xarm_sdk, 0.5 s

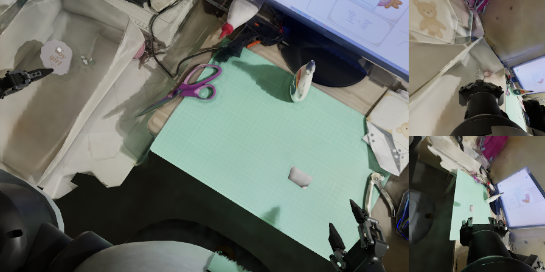R 279 -125 127, 58 48 -65, 77 -7 64, 59. L 249 536 10, 79 -28 -55, 32 -58 75, 1. Camera 84 40 1016, 21 13 -97, 53 -85 0
right.set_servo_cartesian([279.4, -125.4, 127.3, 135.8, -24.0, 106.7])
right.set_gripper_position(493)
left.set_servo_cartesian([248.8, 536.2, 10.1, 126.2, -21.6, 55.6])
left.set_gripper_position(12)

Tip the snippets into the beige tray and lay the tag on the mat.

right.set_servo_cartesian([279.7, -125.5, 127.4, 135.7, -24.0, 106.7])
right.set_gripper_position(499)
left.set_servo_cartesian([250.4, 536.0, 10.0, 127.1, -22.9, 54.2])
left.set_gripper_position(0)
